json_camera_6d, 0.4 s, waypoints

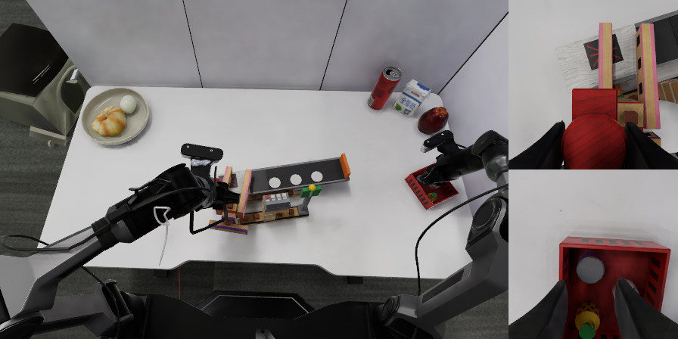R 478 16 855, -7 27 96, 88 -44 19, 31. L -96 51 676, 6 9 99, 99 14 -7, 39. Camera 859, -1 -42 -91
{"right": {"position": [0.478, 0.016, 0.855], "rotation": [-0.475, -0.856, 0.204, 0.877, -0.442, 0.189], "gripper": 0.031}, "left": {"position": [-0.096, 0.051, 0.676], "rotation": [0.145, -0.986, 0.081, 0.988, 0.139, -0.069], "gripper": 0.039}}

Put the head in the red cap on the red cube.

{"right": {"position": [0.478, 0.016, 0.855], "rotation": [-0.475, -0.856, 0.203, 0.877, -0.443, 0.188], "gripper": 0.030}, "left": {"position": [-0.068, 0.059, 0.690], "rotation": [0.149, -0.986, 0.080, 0.987, 0.143, -0.078], "gripper": 0.000}}
